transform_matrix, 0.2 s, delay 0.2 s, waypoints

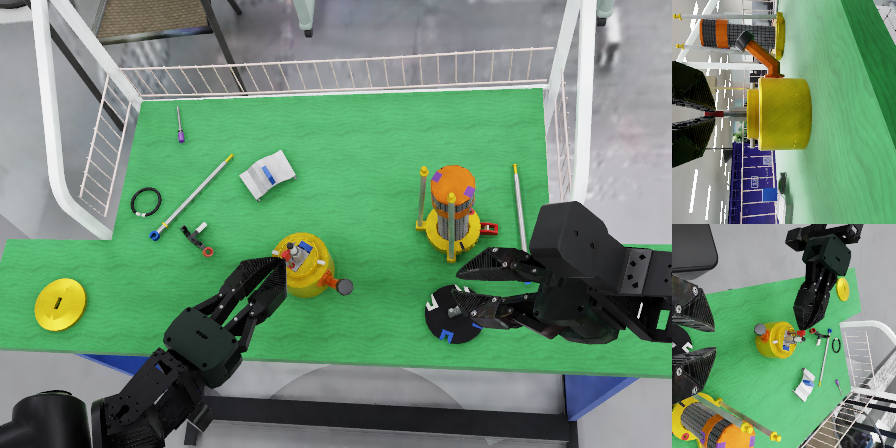R 376 -204 192, 22 74 -64, 96 -29 0, 17. L 419 28 117, 85 -46 -25, 48 88 1, 5. Camera 160 -200 874, 38 19 -91, 10 -98 -16
right matrix: 0.183 0.958 0.219 0.376 0.613 -0.286 0.737 -0.204 0.769 0.000 -0.640 0.192; gripper: 0.017
left matrix: -0.220 0.477 0.851 0.419 0.126 0.879 -0.460 0.028 -0.967 0.006 -0.253 0.117; gripper: 0.005

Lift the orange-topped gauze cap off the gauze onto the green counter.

right matrix: 0.183 0.958 0.219 0.376 0.612 -0.285 0.737 -0.204 0.769 0.000 -0.639 0.192
left matrix: -0.227 0.469 0.853 0.418 0.125 0.883 -0.453 0.028 -0.966 0.004 -0.259 0.111; gripper: 0.000
